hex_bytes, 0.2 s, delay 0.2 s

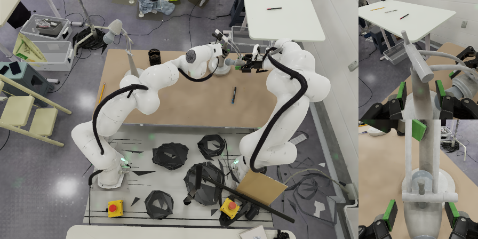R 396 1022 907, -88 38 30, 33 3 94, 74. L 305 945 960, 68 42 60, 67 0 -75, 48. Camera 1123, 1 90 43, 100 -2 0

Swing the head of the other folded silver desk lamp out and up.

8077FE7EE7FD7F07FE7457F87FD803800800800D2A
